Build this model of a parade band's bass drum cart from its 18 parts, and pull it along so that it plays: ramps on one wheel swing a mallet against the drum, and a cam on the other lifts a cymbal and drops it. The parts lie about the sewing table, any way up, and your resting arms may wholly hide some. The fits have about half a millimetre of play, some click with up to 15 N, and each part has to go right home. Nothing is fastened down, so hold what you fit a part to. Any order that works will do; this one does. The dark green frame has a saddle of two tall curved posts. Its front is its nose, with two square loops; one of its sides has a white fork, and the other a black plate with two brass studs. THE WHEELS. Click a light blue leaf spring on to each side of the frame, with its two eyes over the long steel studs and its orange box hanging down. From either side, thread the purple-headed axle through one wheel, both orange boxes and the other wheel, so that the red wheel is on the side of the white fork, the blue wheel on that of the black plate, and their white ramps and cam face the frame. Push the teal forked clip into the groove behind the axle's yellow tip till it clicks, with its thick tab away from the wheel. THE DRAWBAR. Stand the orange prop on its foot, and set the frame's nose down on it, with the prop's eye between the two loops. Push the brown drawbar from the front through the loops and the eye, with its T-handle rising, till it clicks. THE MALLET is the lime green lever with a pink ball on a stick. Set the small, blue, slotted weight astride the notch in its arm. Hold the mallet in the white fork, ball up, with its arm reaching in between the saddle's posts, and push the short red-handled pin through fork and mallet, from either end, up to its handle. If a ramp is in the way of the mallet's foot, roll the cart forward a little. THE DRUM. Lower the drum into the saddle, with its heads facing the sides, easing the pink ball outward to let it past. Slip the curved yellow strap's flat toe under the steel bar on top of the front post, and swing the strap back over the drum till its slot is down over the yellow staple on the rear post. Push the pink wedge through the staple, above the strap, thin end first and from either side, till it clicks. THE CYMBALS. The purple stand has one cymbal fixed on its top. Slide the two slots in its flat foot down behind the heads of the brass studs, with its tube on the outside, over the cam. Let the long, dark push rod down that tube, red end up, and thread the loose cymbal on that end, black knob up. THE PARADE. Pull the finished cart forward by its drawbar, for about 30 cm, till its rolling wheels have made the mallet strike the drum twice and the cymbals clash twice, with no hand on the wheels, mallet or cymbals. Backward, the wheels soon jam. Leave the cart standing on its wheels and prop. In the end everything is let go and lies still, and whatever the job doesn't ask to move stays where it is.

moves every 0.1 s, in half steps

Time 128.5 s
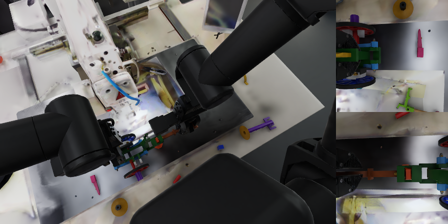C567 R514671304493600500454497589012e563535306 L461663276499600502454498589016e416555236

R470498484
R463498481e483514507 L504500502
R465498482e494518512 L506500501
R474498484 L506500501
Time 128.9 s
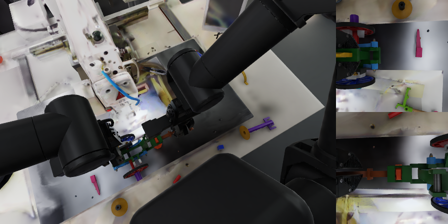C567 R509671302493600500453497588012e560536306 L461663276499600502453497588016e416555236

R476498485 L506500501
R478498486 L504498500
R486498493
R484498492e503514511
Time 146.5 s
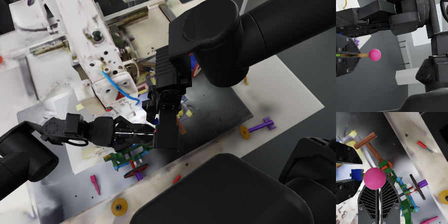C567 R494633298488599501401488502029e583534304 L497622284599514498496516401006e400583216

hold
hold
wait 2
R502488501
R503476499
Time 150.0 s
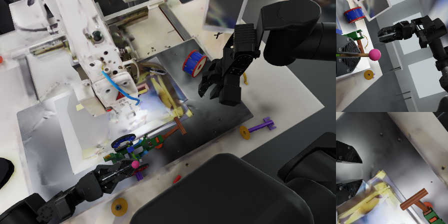C567 R536648328486599501402486515030e625566298 L479647269588501547544532416006e399598186

L501508498
L501512498
L500516500
L500524500
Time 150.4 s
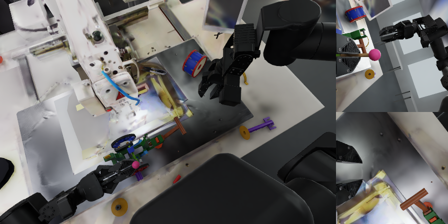C567 R536648328486599501402486515030e625566298 L479649269588501547544531416006e399599187

L500526500
L501522498
L498516499
L500514500
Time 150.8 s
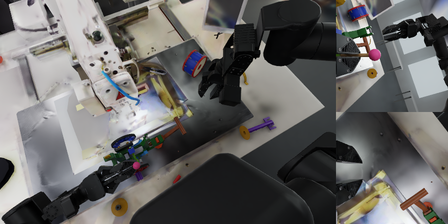C567 R536648328486599501402486515030e625566298 L479653269588501547544531416006e400601190

L500516500
L501512498
L501512498
L500512500
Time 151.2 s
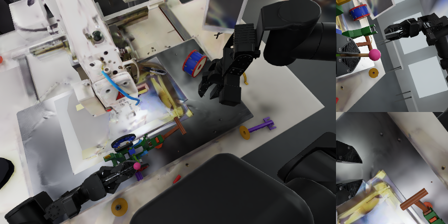C567 R536648328486599501402486515030e625566298 L479656269588501547544531416006e400603191

L500510500
L500504500
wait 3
L502500501
L501500503504500502494
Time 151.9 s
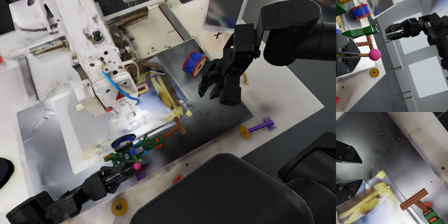C567 R536648328486599501402486515030e625566298 L479657269589501547544532416006e400604192

L501504503
L500506500
L500510500
L500514500
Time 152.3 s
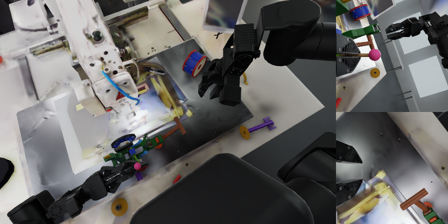C567 R536648328486599501402486515030e625566298 L479658270588501547544533416006e401604193

L500512500
L500512500
L500512500
L500510500
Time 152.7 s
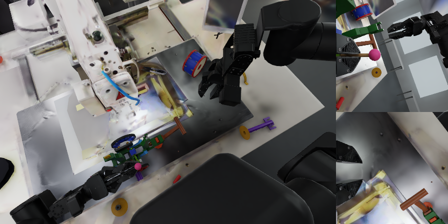C567 R536648328486599501402486515030e625566298 L479660270588501547544533416006e401606194

L500504500
hold
hold
R515502492498510499513
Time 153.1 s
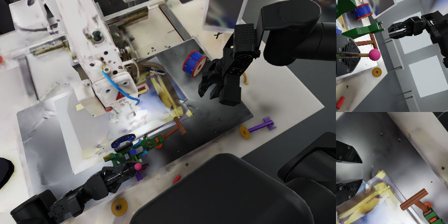C567 R537648328487599501402487517032e626568296 L479661270588501547544533416006e401606194

R531504484495520497513
R538524452485532499510
R543542430478540500500
R511560397472538506500
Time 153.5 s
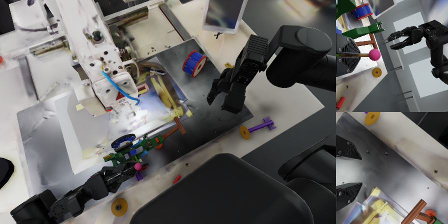C567 R546654319489599493409492541042e634590288 L479660270588501547544533416006e401606194

R483568385473534509500
R465568376472524506500
R449564372471518508500
R439552378473512509500
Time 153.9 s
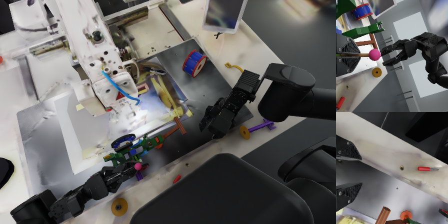C567 R537667295480595477419497558043e634601284 L479660270588501547544533416006e401606194

R431544381475508509500e472548519
R425542389478504511500e462594499
R418542390479504514500
R432546406483502511500
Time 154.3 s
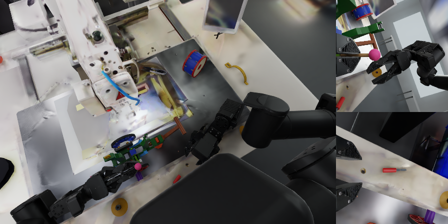C567 R523677274472589465422499562043e627616284 L479660270588501547544533416006e401606194

R446548422486500509500
R469540455491500504500
R484528474
R494514495
